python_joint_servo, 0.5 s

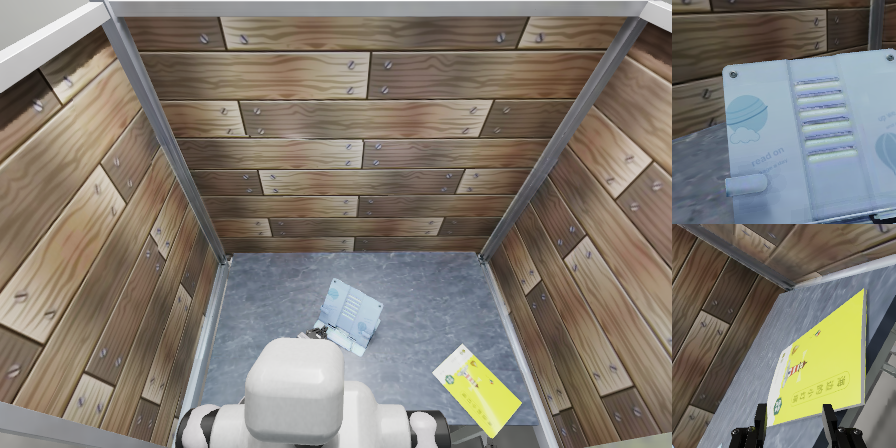R joints -74 0 39 -86 94 4 64, 12 -506 71, 95 -30 -11, -24 -46 -85, 44. L joints 20 18 30 -101 0 -3 -3, 380 -3 30, 79 -57 -22, -59 -80 -7, 4. Camera -86 -48 1173, 66 0 -75, 1 -100 0
right.servo_j([-1.292, 0.000, 0.681, -1.509, 1.641, 0.070, 1.122])
right.gripper.move(0.044)
left.servo_j([0.341, 0.314, 0.532, -1.764, -0.002, -0.060, -0.052])
left.gripper.move(0.004)

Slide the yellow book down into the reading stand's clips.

right.servo_j([-1.275, -0.038, 0.656, -1.530, 1.719, 0.116, 1.060])
right.gripper.move(0.045)
left.gripper.move(0.000)
